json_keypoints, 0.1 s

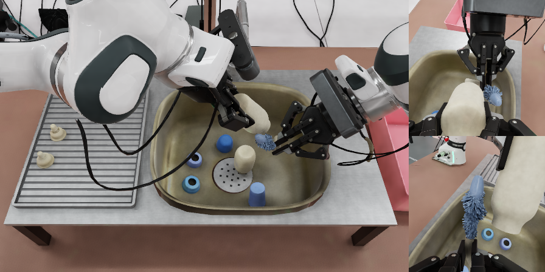R 373 -137 282, -15 75 -64, 90 38 22, 12. L 393 -60 376, 13 -58 -81, -98 -22 0, 51. Camera -1 7 873, 56 1 -83, 2 -100 0
{"right": {"points": [391.3, -226.7, 359.4, 358.1, -143.0, 278.5, 387.3, -130.7, 285.7]}, "left": {"points": [377.4, 9.6, 472.3, 357.9, -67.5, 375.6, 427.5, -51.9, 375.5]}}

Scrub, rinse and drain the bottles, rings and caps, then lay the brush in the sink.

{"right": {"points": [401.7, -222.1, 364.4, 375.0, -137.0, 283.6, 392.4, -128.8, 288.9]}, "left": {"points": [377.4, 9.7, 472.3, 377.0, -63.2, 375.6, 408.4, -56.1, 375.5]}}
